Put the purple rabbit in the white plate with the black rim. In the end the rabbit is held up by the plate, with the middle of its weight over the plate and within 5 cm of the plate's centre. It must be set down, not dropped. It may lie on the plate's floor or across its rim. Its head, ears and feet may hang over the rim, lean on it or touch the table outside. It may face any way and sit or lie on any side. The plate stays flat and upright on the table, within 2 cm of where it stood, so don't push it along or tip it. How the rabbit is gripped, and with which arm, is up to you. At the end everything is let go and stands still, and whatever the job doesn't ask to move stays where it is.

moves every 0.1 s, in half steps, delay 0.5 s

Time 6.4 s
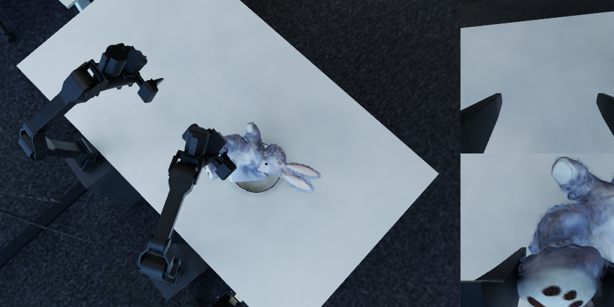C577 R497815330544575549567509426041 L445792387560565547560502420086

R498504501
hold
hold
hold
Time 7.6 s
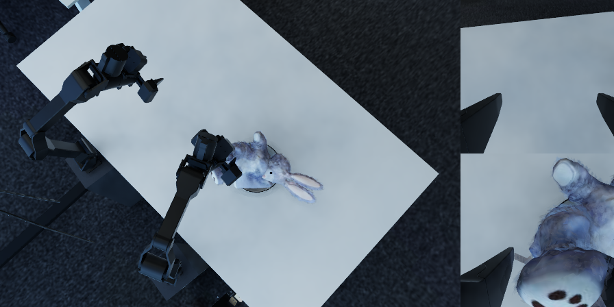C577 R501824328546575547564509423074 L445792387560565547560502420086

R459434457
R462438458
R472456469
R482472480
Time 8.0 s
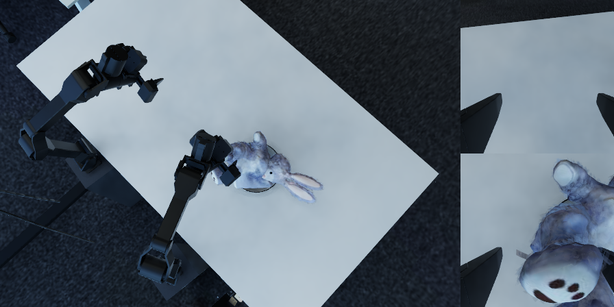C577 R499821327546575547564509424085 L445792387560565547560502420086

R491490491
R498496496
hold
hold
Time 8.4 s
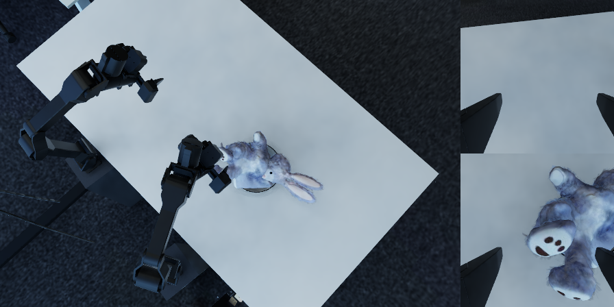C577 R492809319546575547564509424085 L445792387560565547560502420086

hold
hold
hold
hold
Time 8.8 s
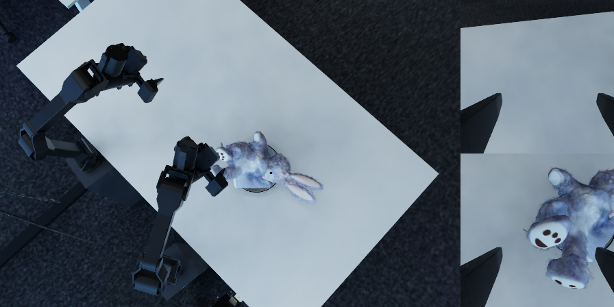C577 R490807318546575547564509424085 L445792387560565547560502420086

hold
hold
hold
hold
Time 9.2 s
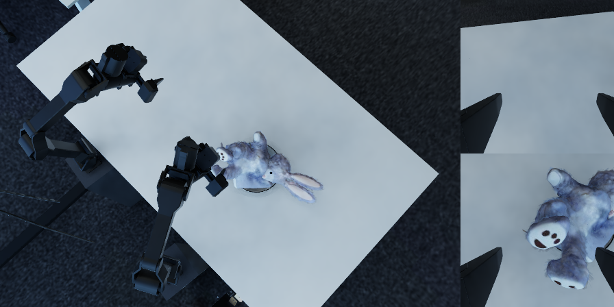C577 R490807318546575547564509423085 L445792387560565547560502420086

hold
hold
hold
hold
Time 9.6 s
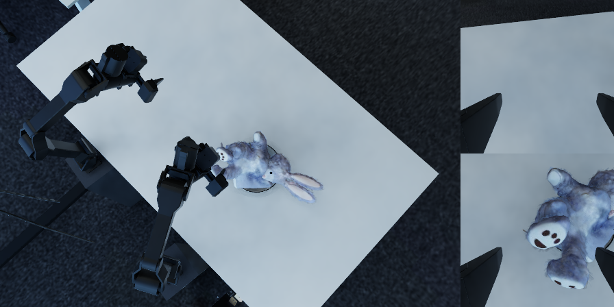C577 R490807318546575547564509423085 L445792387560565547560502420086

done
